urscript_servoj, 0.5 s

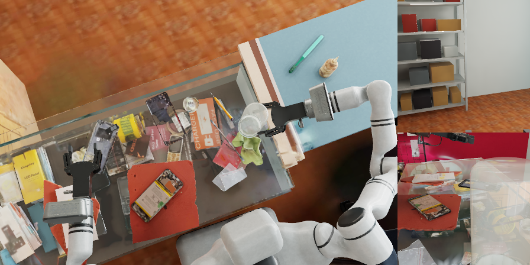R joints 21 84 -72 -70 -71 -96 104, 347 -160 78, 16 89 -42, 98 -17 0, 60. L joints -1 -108 43 122 108 75 -152, 429 328 158, 94 -24 -26, -25 -97 -2, 62. Camera 157 100 1252, 19 -7 -98, -35 -94 0
servoj([0.3653, 1.4742, -1.2619, -1.2268, -1.2310, -1.6830, 1.8155]) # right
rq_move(8) # right
servoj([-0.0169, -1.8843, 0.7498, 2.1327, 1.8899, 1.3111, -2.6461]) # left
rq_move(0) # left

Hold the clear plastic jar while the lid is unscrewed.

servoj([0.4439, 1.3669, -1.2514, -1.2181, -1.2341, -1.7599, 1.7313]) # right
rq_move(98) # right
